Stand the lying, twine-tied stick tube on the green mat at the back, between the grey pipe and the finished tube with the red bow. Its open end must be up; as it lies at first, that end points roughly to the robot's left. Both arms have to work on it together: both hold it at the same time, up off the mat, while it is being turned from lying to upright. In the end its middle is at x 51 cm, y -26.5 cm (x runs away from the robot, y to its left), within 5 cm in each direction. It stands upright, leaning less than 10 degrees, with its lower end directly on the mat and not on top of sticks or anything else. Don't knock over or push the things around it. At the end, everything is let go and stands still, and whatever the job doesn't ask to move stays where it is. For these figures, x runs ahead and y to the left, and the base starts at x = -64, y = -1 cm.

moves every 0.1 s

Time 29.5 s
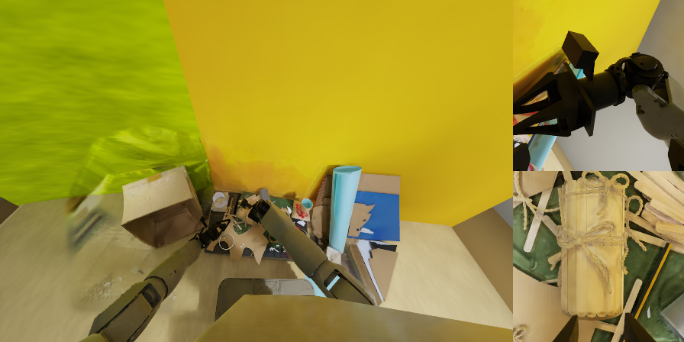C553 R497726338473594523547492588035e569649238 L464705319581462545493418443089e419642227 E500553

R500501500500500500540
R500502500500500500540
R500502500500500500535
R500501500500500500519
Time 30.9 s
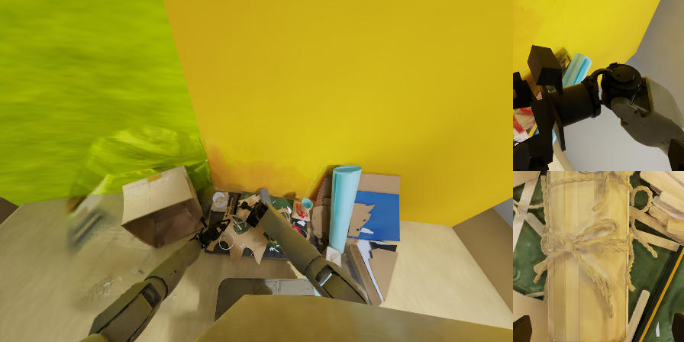C553 R496738340473593524548492587089e563648240 L464705319581462545493418443089e419642227 E500553

R496525502
R499525501
R498521499
R498518500
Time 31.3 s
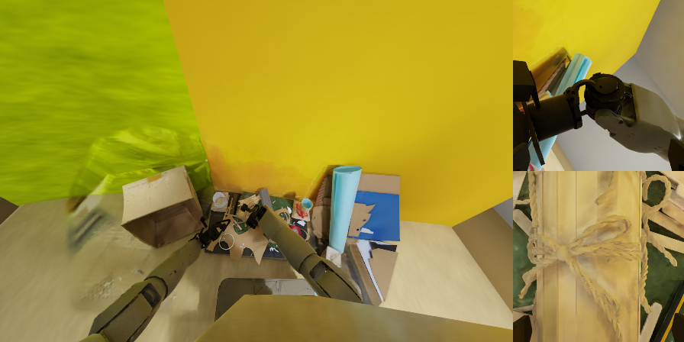C553 R496746340473593524548491587089e559647243 L464705319581462545493418443089e419642227 E500553

R498516502
R498513502
R498511501
R498509500
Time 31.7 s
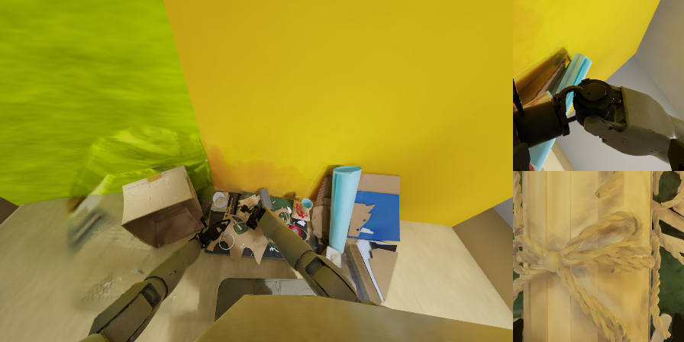C553 R496751341473593524548491587089e556645245 L464705319581462545493418443089e419642227 E500553

R498506500
R499506501
R499507501
R499508501e500498509
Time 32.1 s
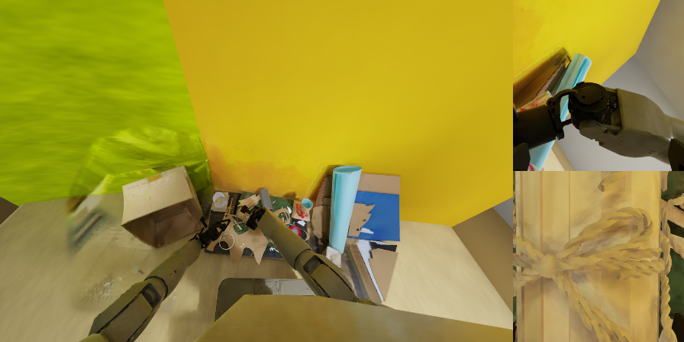C553 R495753340473593524548492587089e554645247 L464705319581462545493418443089e419642227 E500553

R499507500e502499508
R501504502
R503501503
R502501501
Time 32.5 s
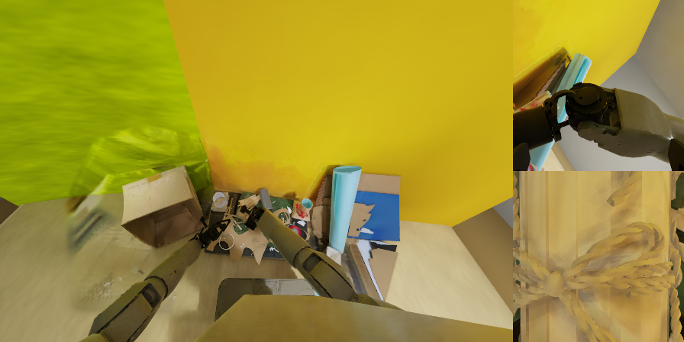C553 R494754341473593524548492587089e554644248 L464705319581462545493418443089e419642227 E500553

R502502500
R501502500
R501502500
hold
R500502500
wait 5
R500501500500501499494
R500501500500501499494
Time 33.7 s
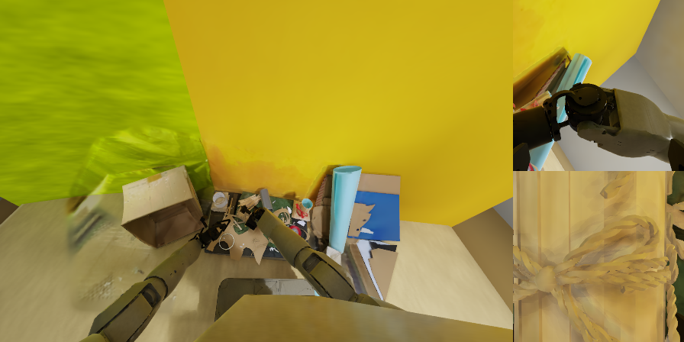C553 R495754341474593524549491587085e555644248 L464705319581462545493418443089e419642227 E500553

R500501499500500500488
R500501500500500500488
R500501500500500500488
R499501500500500500488
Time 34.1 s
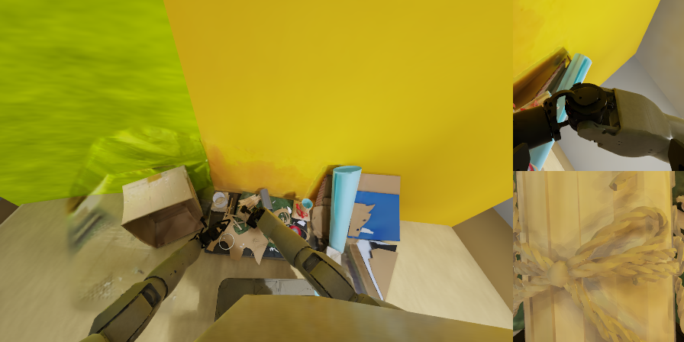C553 R495754341474593524549491587068e555644248 L464705319581462545493418443089e419642227 E500553

R500502500500500500488
R500502500500500500488
R500501500500500500494
R500502499500500500494
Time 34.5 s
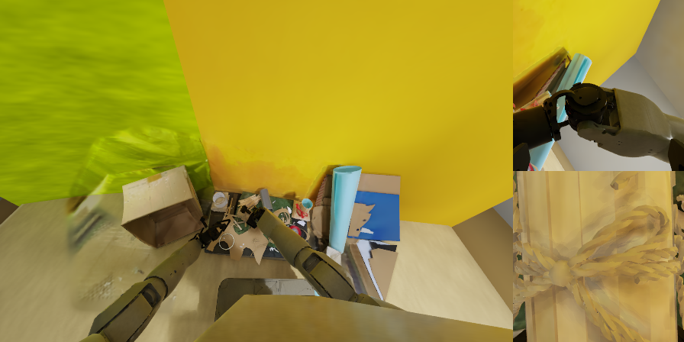C553 R495754341474593524549491587067e555644248 L464705319581462545493418443089e419642227 E500553

R500496500500500500494
R501489500500500500504
R500475501 L502502503498500500500
R505468501 L503502506497501500500
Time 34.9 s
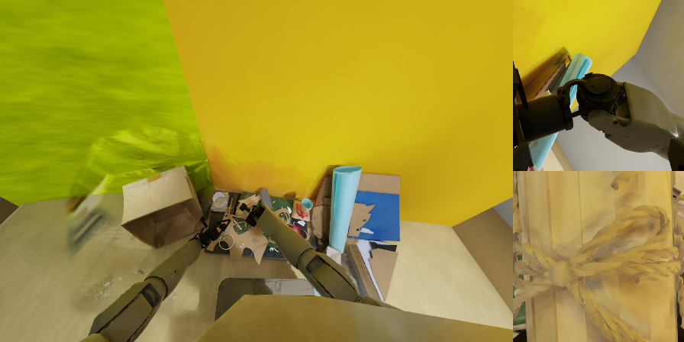C553 R494746342473593524549492587067e558645246 L464706319581463545493417445089e419642227 E500553

R506473500500499500500 L503502506497501500500
R508473501 L506502513494503501500
R508470501500498500500 L509503521491505501500
R507472502 L508501521492505501500
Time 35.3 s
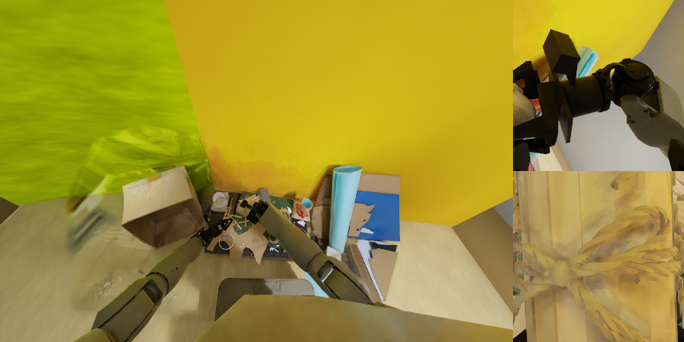C553 R496734342472593523547492588067e567647243 L467707323584468545491412454089e419641230 E500553

R510472503501498499500 L507500524493504501500
R511469503501498499500 L510502524491504501500
R510473503 L510503520492504501500
R513473505501498500500 L512501522492504501500
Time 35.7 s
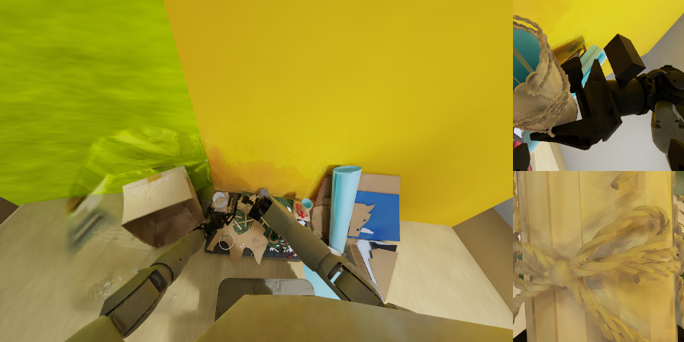C553 R499723342472593523545492589067e574647243 L470708331586474543490407465089e421641237 E500553

R515471504500497500500 L514502524491505501500
R515473505500497499500 L512502522492504501500
R516478508501497499500e514499502 L514499522494503500500
R515481509e510500500 L514499518495503500500
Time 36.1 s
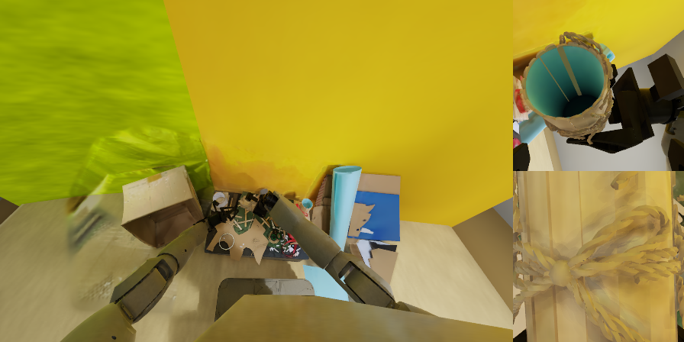C553 R506714344473594522542491590067e582646244 L475708339589479541489404476089e424640243 E500553

R512485506501498501500 L514501515495502501500
R507490500 L512500512497502501500
R509493501500498500500 L509500509497502500500
R508494502 L507500509
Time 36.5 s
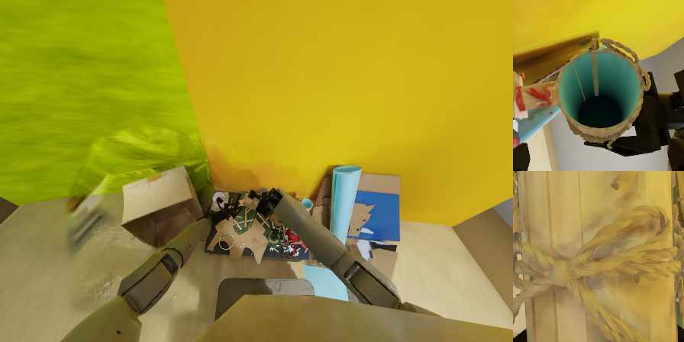C553 R509710344471594521539492591067e585646244 L479708343590482540489402481089e427640247 E500553

R504495502e497503496 L504500506
R504496503e494504495 L505500504
R503497503501499500500 L506501503499501501500
R501499498 L507501504
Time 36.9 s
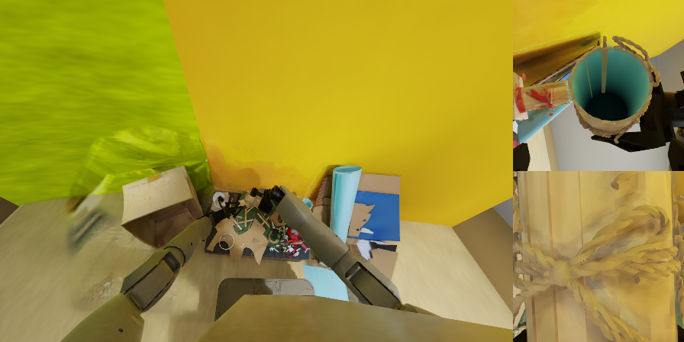C553 R511708346472593521539491592067e585646244 L481708345590483540489402483089e428640248 E500553

R505500499500498500500 L507499505
R505500501e497503495 L506499504
R505501501e495504495 L503500502
hold
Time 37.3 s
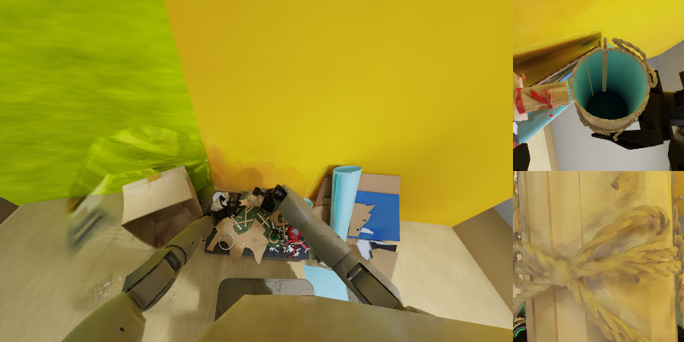C553 R515707347473594522538490592067e585646243 L482708346590483539489402483089e429640249 E500553

R493502496
R495501497
R498500499
hold
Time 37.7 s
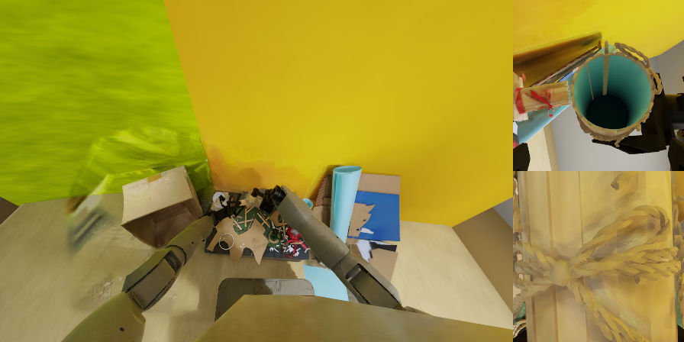C553 R513707346472594521538490592067e585646243 L482708346590483539489402483089e429640249 E500553

hold
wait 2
L505499502
L509497504
L519492508
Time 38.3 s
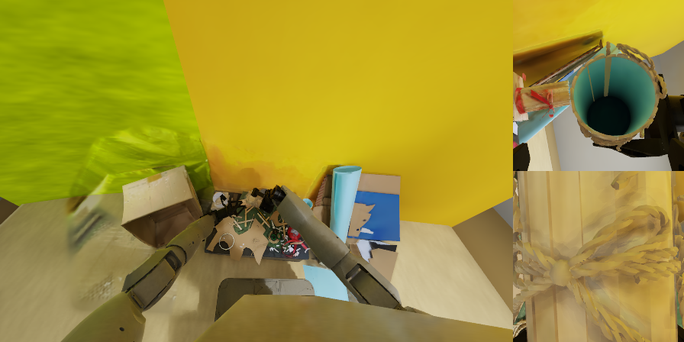C553 R513707346472594521538490592067e585646243 L485707346591485539490402483089e429640249 E500553

L525491511
L523492509
L520494507
L515496508
